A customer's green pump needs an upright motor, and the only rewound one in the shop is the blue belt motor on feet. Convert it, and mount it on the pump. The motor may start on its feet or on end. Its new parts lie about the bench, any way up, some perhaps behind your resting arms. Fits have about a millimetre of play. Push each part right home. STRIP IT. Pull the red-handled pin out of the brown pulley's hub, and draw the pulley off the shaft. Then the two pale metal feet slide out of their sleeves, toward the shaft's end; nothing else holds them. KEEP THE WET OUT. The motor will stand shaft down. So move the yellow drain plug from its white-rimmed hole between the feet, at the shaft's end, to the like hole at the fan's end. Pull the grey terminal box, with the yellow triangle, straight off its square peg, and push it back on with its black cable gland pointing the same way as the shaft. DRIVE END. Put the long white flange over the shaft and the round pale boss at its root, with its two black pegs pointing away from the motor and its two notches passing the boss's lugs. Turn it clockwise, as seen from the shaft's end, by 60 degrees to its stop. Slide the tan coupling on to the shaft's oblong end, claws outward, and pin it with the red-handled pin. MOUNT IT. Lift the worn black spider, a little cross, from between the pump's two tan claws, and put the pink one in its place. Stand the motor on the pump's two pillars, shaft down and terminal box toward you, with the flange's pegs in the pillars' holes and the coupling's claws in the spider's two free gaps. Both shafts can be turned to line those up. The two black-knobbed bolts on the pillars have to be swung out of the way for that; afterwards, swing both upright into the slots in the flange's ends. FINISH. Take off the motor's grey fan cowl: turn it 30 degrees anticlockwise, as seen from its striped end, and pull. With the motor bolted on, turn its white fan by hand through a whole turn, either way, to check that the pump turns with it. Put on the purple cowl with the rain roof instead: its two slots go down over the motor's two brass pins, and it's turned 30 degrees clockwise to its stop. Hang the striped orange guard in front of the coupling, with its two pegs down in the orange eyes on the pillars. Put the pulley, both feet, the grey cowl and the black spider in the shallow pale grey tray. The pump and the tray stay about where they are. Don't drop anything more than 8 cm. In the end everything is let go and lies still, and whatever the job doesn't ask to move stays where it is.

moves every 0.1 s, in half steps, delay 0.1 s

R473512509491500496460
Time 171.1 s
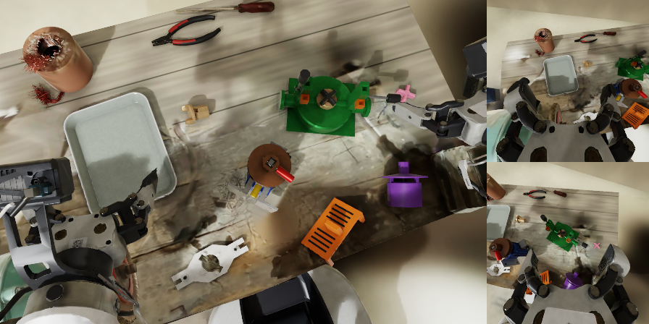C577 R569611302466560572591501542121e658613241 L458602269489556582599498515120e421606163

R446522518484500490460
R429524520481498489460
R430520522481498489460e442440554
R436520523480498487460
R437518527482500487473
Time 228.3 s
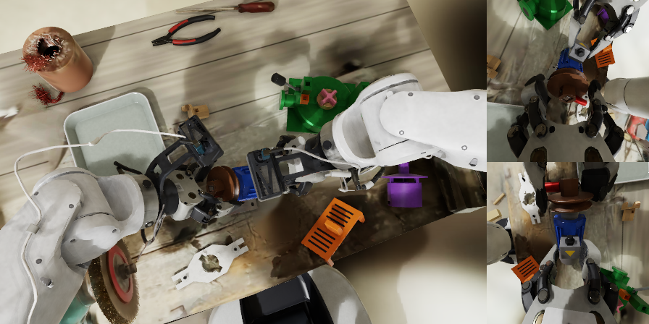C577 R514647272442581489476496597051e617564254 L500643271573565522553467422077e428575185

R502500504500500500520
R502498504500500500506
R502500504
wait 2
R499504503496500513500
R496506502493498526500
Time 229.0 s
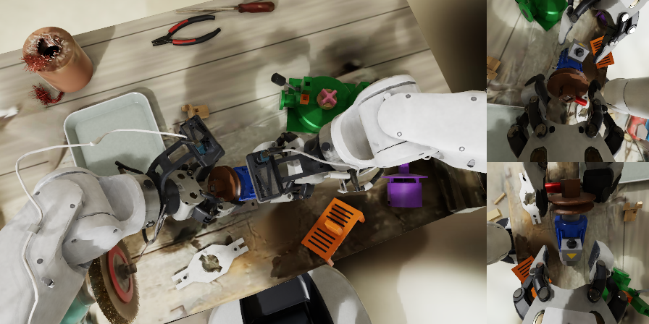C577 R514647272441580488475496597081e618565255 L500643271573565522553467422077e428575185

R500512500490498530500
R499510498488498530500
R499512498489498532500
R497512499491498531500
R498512501490500530500
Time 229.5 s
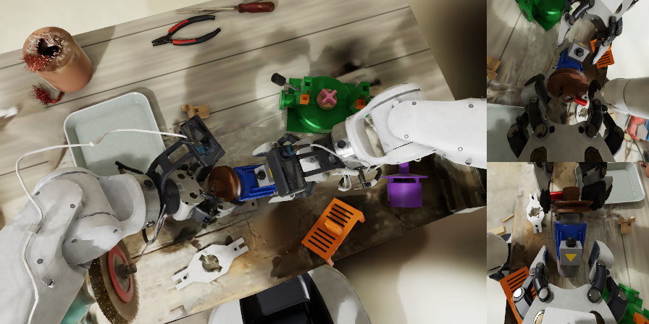C577 R512649272422559482474495596081e626577258 L500643271573565522553467422077e428575185

R496510502488500530500e524568508
R499512503489500532500e521570507
R499514503489500532500
R502512504493500517500
R503508505
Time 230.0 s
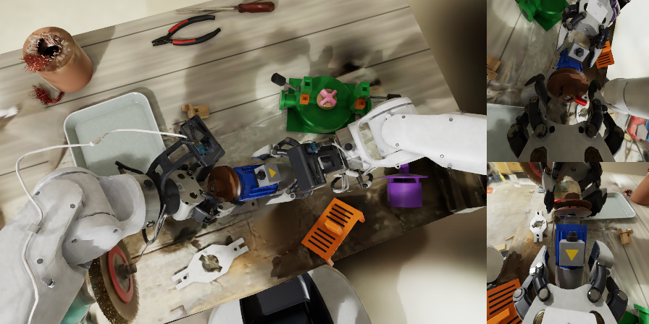C577 R511651271409535476474496596081e631590259 L500643271573565522553467422077e428575185

R500498504
hold
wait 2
R494502501
R488504499
R486504498501500502500
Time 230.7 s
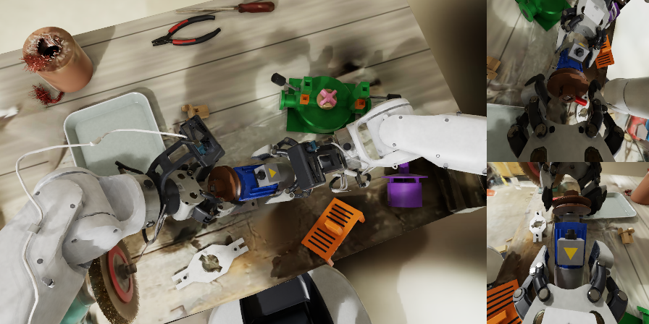C577 R510652271409534476474497596081e630592260 L500643271573565522553467422077e428575185

R491502500
R493504499
R491504500
R488504499
R488502499501500502500
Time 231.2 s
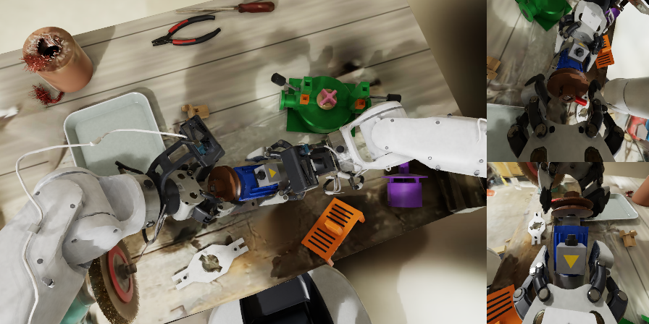C577 R508652271409533476473496596081e628593261 L500643271573565522553467422077e428575185

R494502501501500502460
R498502501500500500460
R499500503500500500460
R500500500500500500460
R500500500500500500460
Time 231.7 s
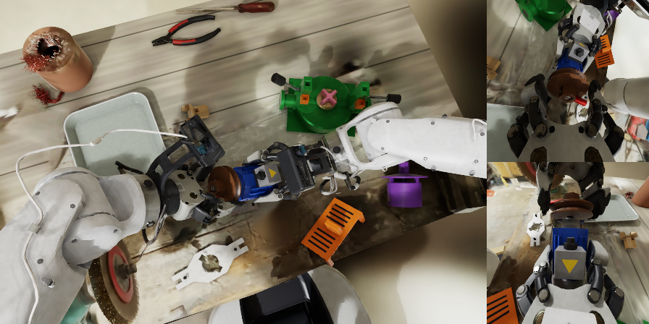C577 R506653271408532476473496596066e627593261 L500643271573565522553467422077e428575185

R500500500500500500460
hold
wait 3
L500500500500500500514
L500500500500500500511
L500500500500500500510
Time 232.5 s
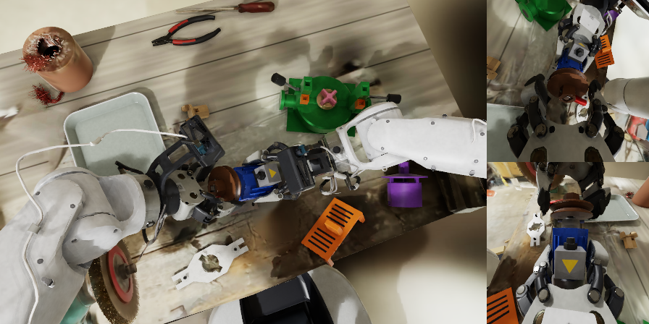C577 R506653271408532476473496596066e627593261 L500643271573565522553467422082e428575185

hold
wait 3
L476482492
L454462485
L445452488
L473444509493492499500
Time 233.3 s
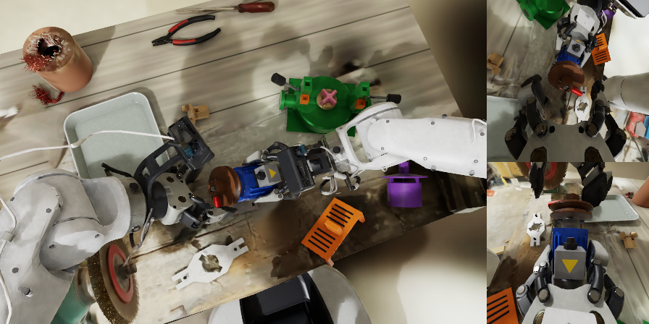C577 R506653271408532476473496596066e627593261 L495639268573565521552467421087e427574182

L499438530487484496500
L508450530490488498500e510490515
L516458532488486499500e510494520
L531456540484482495500
L534458537485484496500
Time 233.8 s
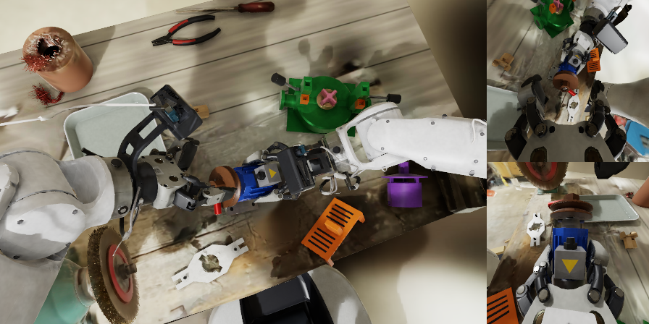C577 R506653271408532476473496596066e627593261 L496626275573565523560456433087e429570183

R500476513500502500490 L520450530485480496460
R500452527499504503490 L510438529483474493460
R497432535500506504490 L492430520484472490460
R496424538501506506490 L478430509485472487473
R497422535501506506490 L462428499486472485485
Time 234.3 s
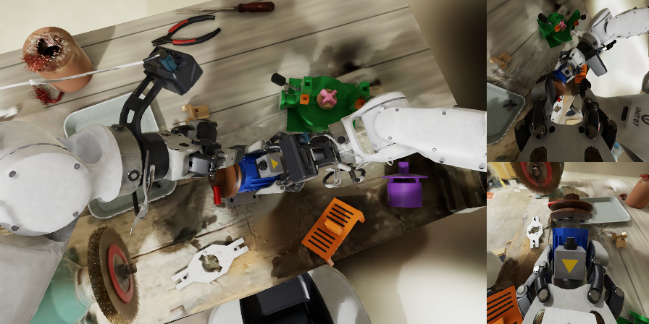C577 R507646274408533478476497597066e628590260 L499612281572564528568442455040e433565185

R496424538501506506490 L452428493486472485495
R496422538501506506490 L445428489486470485500e478510455
R498424537500506504490e511486495 L444428486487470484500e477514454
R497422535501506506490e511488495 L454434489488472481500
R497420535501506506490 L466446495487474482500
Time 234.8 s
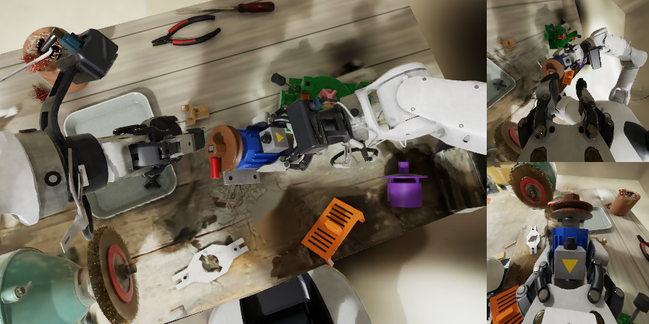C577 R507631282407531482480497598066e630585259 L487595279572558538567428483030e429565176

R498428532501504506490 L494478505493486490500
R496434529503504505490 L513504513
R496446522502504504490 L522518513
R497460513 L514514506
R498464510 L505506502
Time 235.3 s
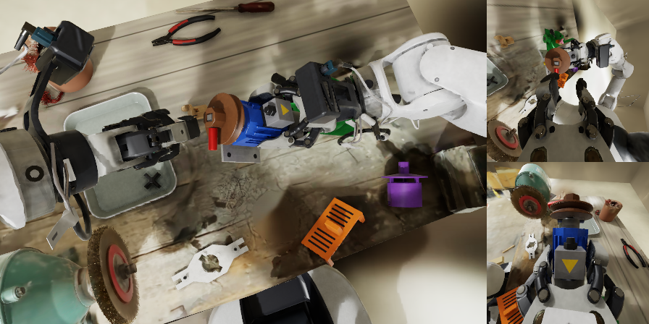C577 R506620289406530486484497599066e630582258 L487592281572556542564424492030e428565175

R498466510500502504490
R497464513501502506490e502500499
R496468511
R499472512
R498474510499502503490
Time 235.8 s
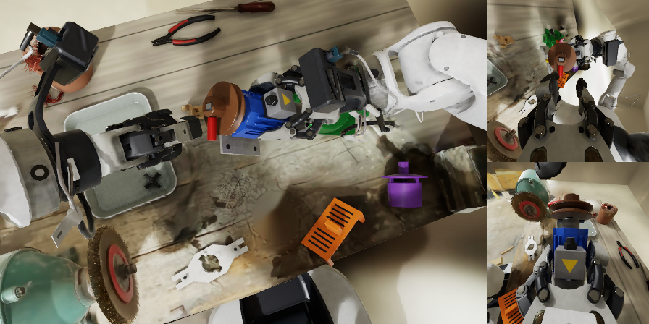C577 R506615291405529487485497599066e630581258 L487593281572556542564424492030e428565175

R497470508
R497468508
R498474505
R497480504
R498482501
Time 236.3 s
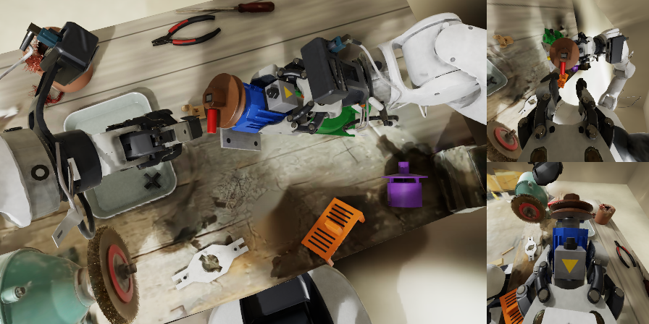C577 R507613292405529487486497599066e629580258 L487593281572556542564423492030e428565175

R498482501
R498482501
R498482501
R498482501
R498486501
R498492501
R498496501
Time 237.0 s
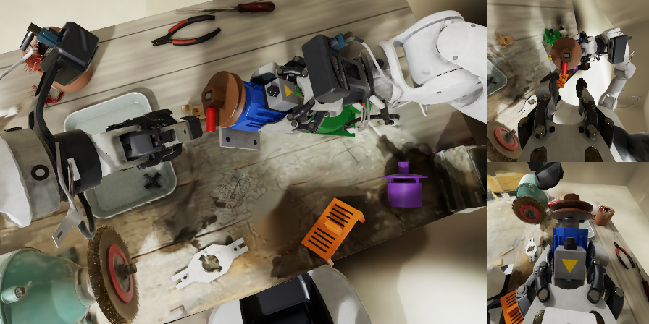C577 R506612292405528487486497599066e629580258 L487593281572556542564423492030e428565175

hold
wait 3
L511512508504504500500
L518522513509506500500
L520526513507506501500
L512516505
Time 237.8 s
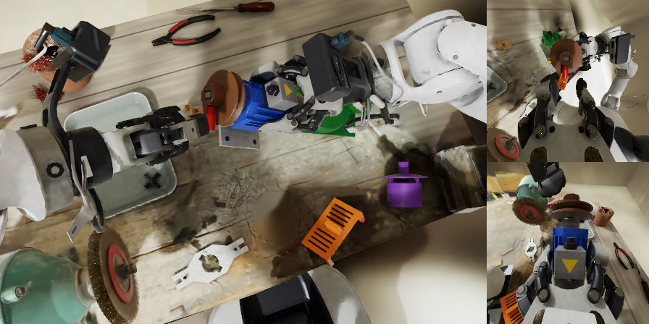C577 R506611292405528487486497599066e629580258 L490595283573554542563424487030e428566177

L509512504503504501500
L508512507505504502500
L508512507505504502500
L507510505
L507512505503502501500
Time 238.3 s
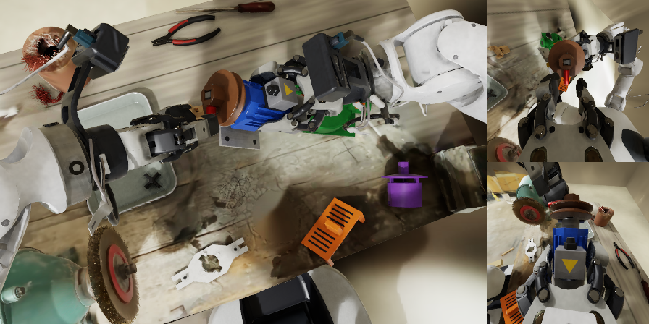C577 R506611292405528487486497599066e629580258 L492598284574553542564425482030e429566179

L508512507504502500500
L507510505504502500500
L504506503501502502470
L500502500500502500470
L498500501500500500482
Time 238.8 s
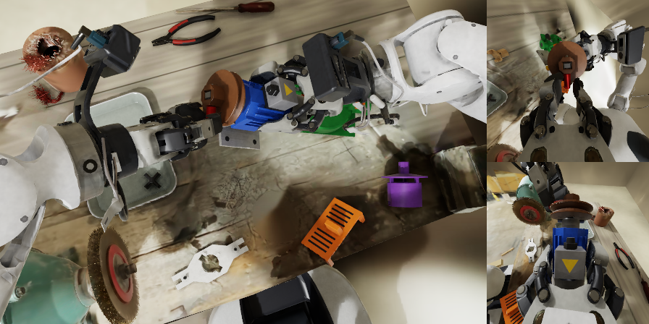C577 R506611292405528487486497599066e629580258 L494600286575552542563426479015e429567180

L498500501500500500489
L499500498500500500489
L499500498500500500489
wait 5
L497504481
L495508464
L496510457
L498512456
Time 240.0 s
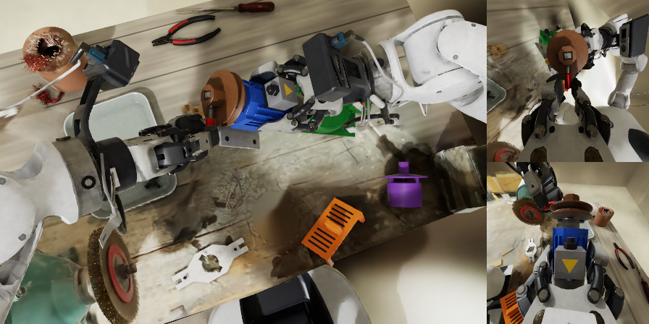C577 R506611292405528487486497599066e629580258 L494601281575552541563426478011e427568176

L505526453497506508490
L514540448496512515490
L520548445496514518490
L511528468496508511490
R499496503505500502490 L511528468497508508490
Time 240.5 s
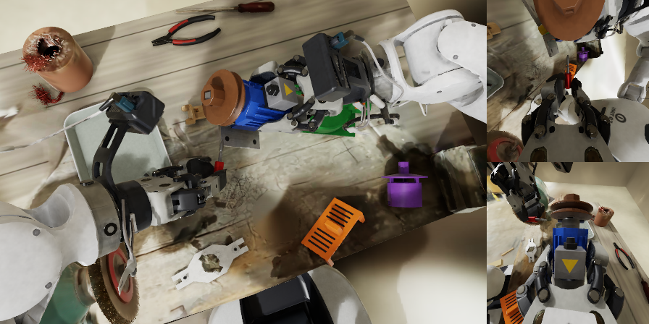C577 R506611292405528487486497599066e629580258 L496610269572560535568431475011e425569170

R498494505513498503490 L512540458496512513490e495512494
R496490506514496502490 L518550446495516516490
R497494504507498501490 L513528469497510508490
R496492502510498502490 L512532471496510511490
R497492504514498502490 L512548462496514515490
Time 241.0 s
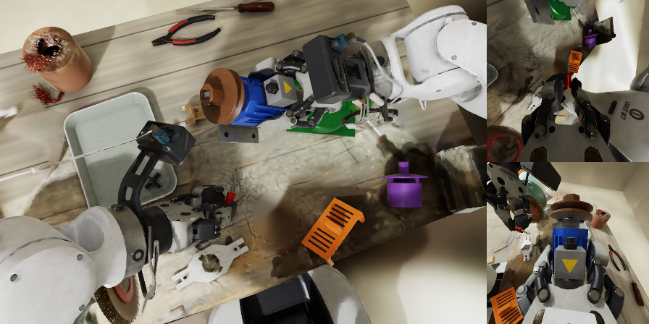C577 R506610293405528488484488598066e629580258 L500618259569568526573438470011e424571169

R496490504514496502490 L520554454496516518490
R496488506514496502490 L518560464499518521490
R495488507517496503490 L517566471503520523490
R496492504514496502490 L513552480502516517490
R494490505514496502490 L510556493503516519490
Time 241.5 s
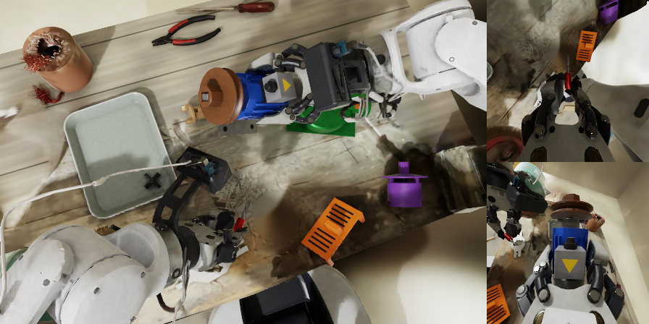C577 R505609295405529489481475595066e628580258 L503633251559579517577451459011e425570172

R495488507519496502490 L504566509508518525490
R496490506513496503490 L507550505504512518490e508508534
R496490506513496503490 L502544517507512514490e509512536
R496490509519496502490 L499552534513516521490
R496490504514498502490 L500544527508510516490
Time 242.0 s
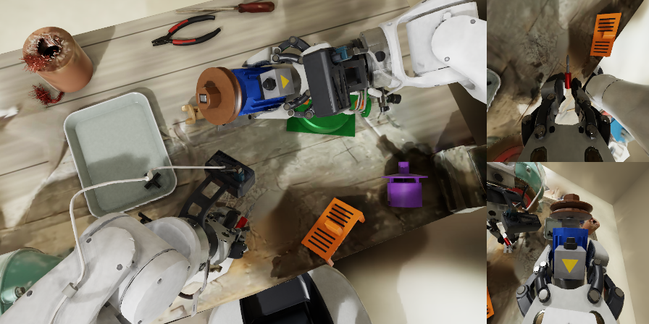C577 R504607296405529489478462590066e627579259 L504646254546587516578469446011e428570180

R496490506513498503490 L497542530508510516490
R496488506516496501490 L491550545513512521490
R495488507514496502490 L497544535509510518490
R497492504507498501490 L497544530506510517490
R499494503 L495544534509510518490
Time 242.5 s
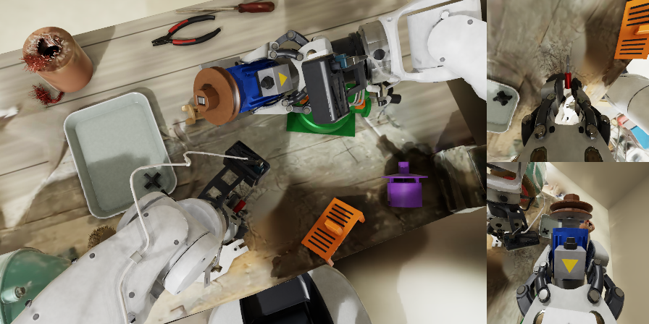C577 R503606297405530489475452584066e625579259 L504657262533592520575487436011e434570191

L496544531507510514490e519518538
L496532522504506512490e511518526
L500528513501504506490
L500524509
L499524507501502502490
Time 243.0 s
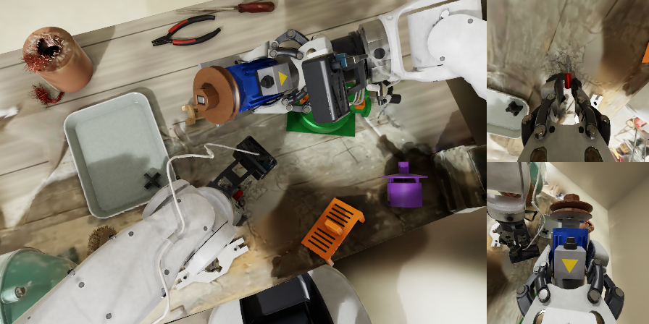C577 R503606297405530489475451584066e625579259 L503665267525594523572498430011e437572198

L497516504
Re498486496 L501512502
Re496486497 L499514503
L499516503
L498516501
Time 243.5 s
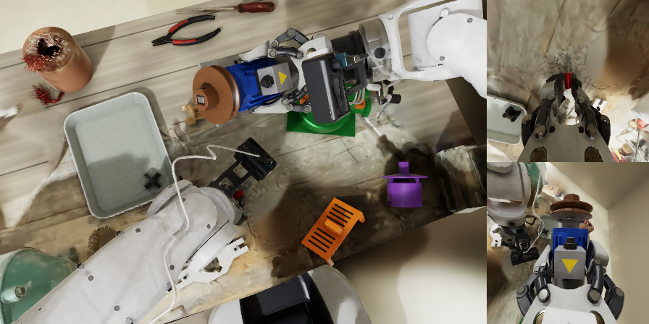C577 R503605297405530489475451584066e625577258 L503669268525594523571498430011e438574200

L499516503
L499512503
L499506503
hold
L499502503500498500519
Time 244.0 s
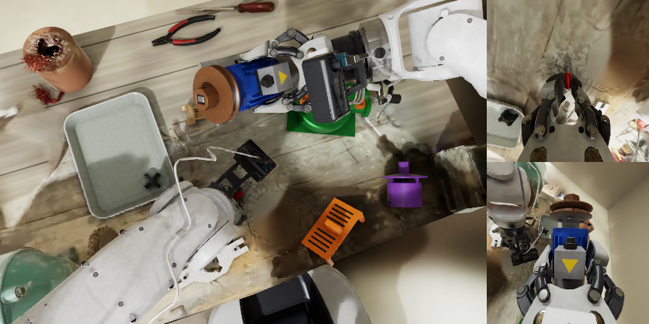C577 R503605298405530489475451584066e625577258 L503671268525594523571498430011e438575200

L498502501500498500519
L500502500500500500516
hold
hold
hold
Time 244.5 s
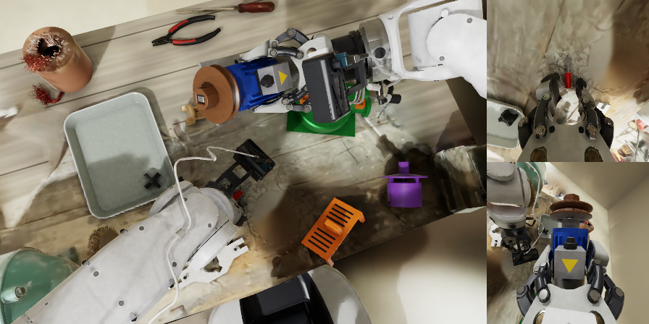C577 R503605298405530489475451584066e625577258 L503672268524594523572498430029e437574199

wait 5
L490456489504500498500
L479412479504500496500
L476384479513498487500
L481382480521498479500
L481384485520496472500e445516391
L480382492519494470500e456526399
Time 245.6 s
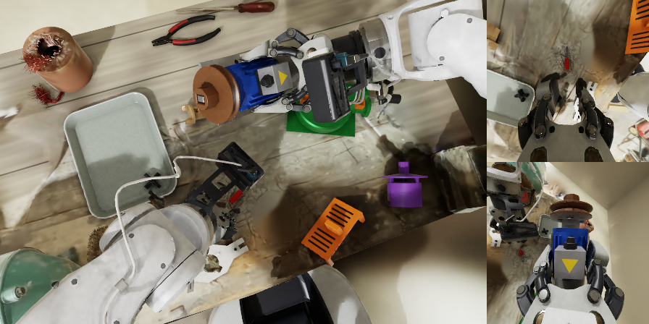C577 R503605298405530489475451584066e625577258 L498650263535589531572496430029e429571183

L477384507513490469514
L473386518509488469515
L466386535505484470510
L464390540501482470500
L465392547498482470500
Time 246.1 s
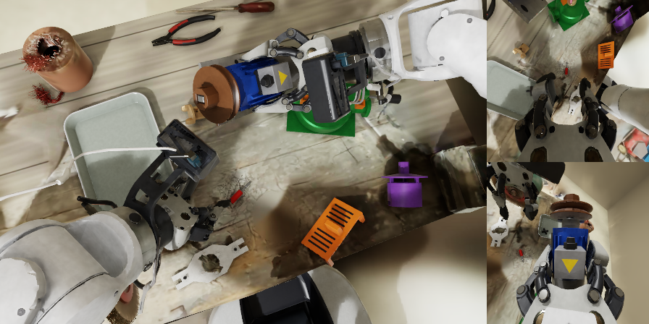C577 R503605298405530489475451584066e625577258 L493622266554574541575480437043e423574168

L463392547495482469500
L464394549494484470500e504498521
L467394550494484470500e507498528
L472404552491484469500
L477410552490486471500
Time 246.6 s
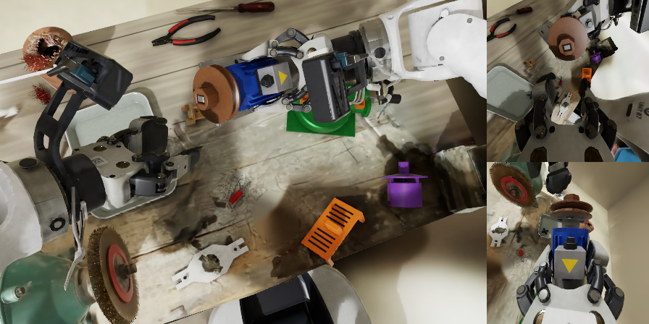C577 R503605298405530489475451584066e625577258 L485595278567559546574454450043e424572171

L492452538494492483500
L506490521499498494500
L512508510
L511506508
L511504508
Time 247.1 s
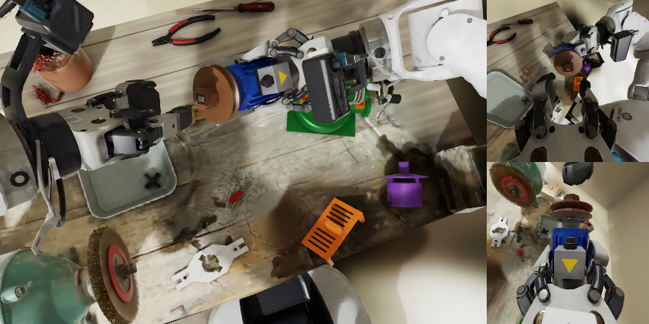C577 R503605298405530489475451584066e625577258 L484587285571553547571445455043e427570177

L511506508
L509506509
L504504504
hold
hold
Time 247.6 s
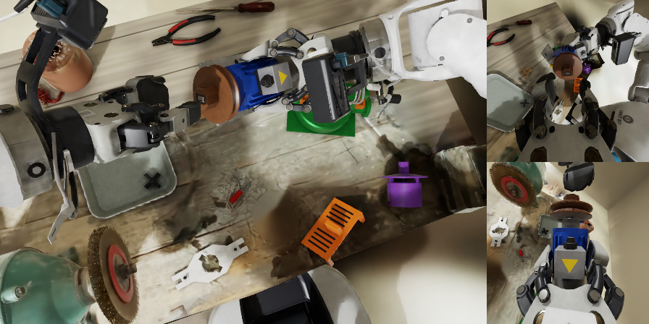C577 R503605298405530489475451584066e625577258 L486588287571553547571445455043e428569179

hold
Le507472492
Le518446487
Le527432487
Le532430488
Le538432490
L496500500e542436495
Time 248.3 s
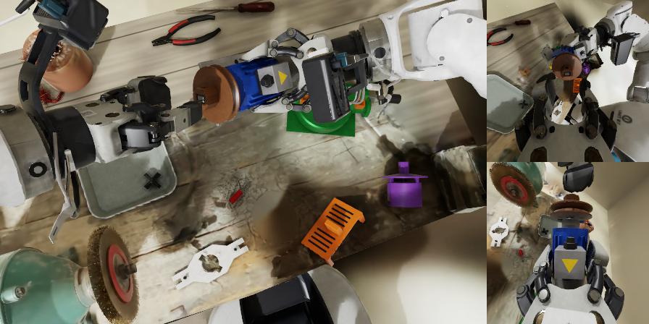C577 R503605298405530489475451584066e625577258 L487588287572552546570444455043e433557177

L496500500e546440497
L496500500e549442500
L495500498e553446503
L495500498e556450505
L496502500e559454511
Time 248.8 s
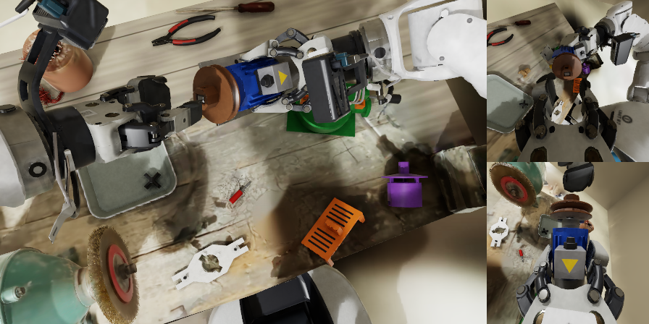C577 R503605298405530489475451584066e625577258 L487588287572552546570444455043e445543178

L497502499e561460514
L496502500e548472512
L496502500
hold
hold
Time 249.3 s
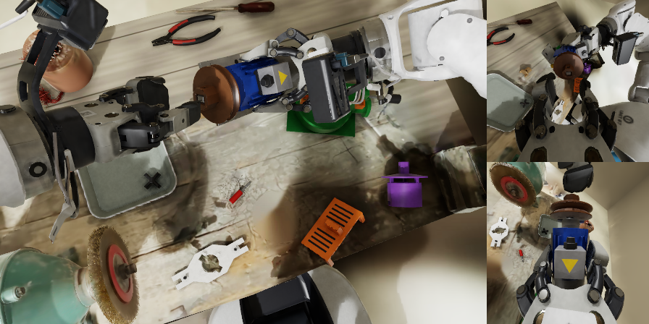C577 R503605298405530489475451584066e625577258 L486589287571553547571445456043e456536181

L502496499
L502496499
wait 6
L512510505497498499500
L520516513496496497500
L522520513
